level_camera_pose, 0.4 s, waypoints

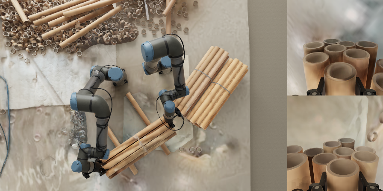R 225 1445 -220, 13 82 -55, 47 -54 -70, 46. L -298 1439 -568, 47 81 -34, -46 56 69, 46. Camera 1624, 1 100 2, 100 -1 0
R556861195513582445547446430046 L425860108547581466454556569046

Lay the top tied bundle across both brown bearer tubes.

R556863195513582444547445431006 L425862108547581466454556569006
